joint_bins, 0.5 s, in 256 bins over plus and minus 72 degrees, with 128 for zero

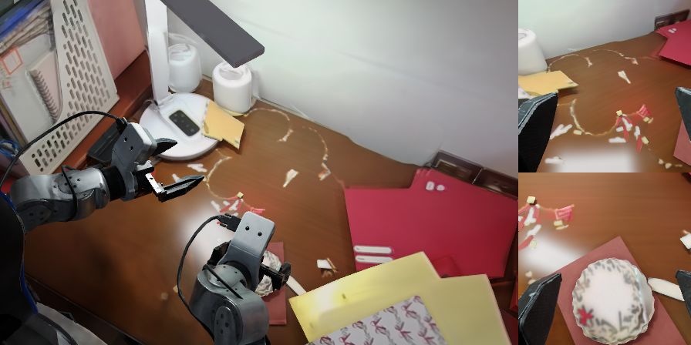R joints -21 -12 15 -26 64 64 -64, 311 -89 64, 73 0 -68, 1 -100 1, 82. L joints -25 43 -16 -28 -53 41 13, 359 76 157, 85 -45 -27, -47 -88 1, 81. Camera 19 -239 759, 51 27 -82, 47 -88 0

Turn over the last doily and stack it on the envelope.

136 127 129 103 131 130 120 254 128 128 128 128 128 128 128 254
